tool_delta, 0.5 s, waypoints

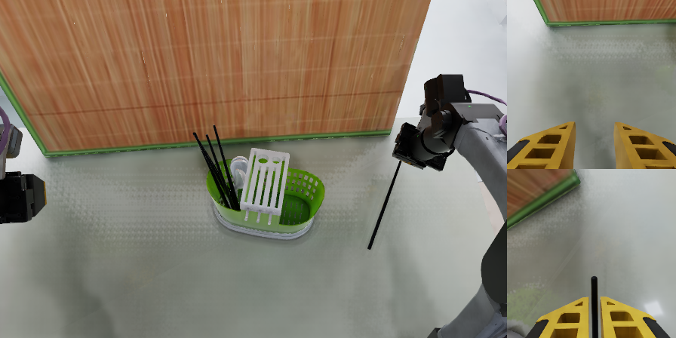R 325 751 398, -7 96 26, 91 16 -38, 4. L -349 537 225, -3 88 47, 100 1 6, 25. Camera 849, -1 90 44, 100 1 0

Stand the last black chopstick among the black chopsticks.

R515433388504544479496 L499500500501500500501
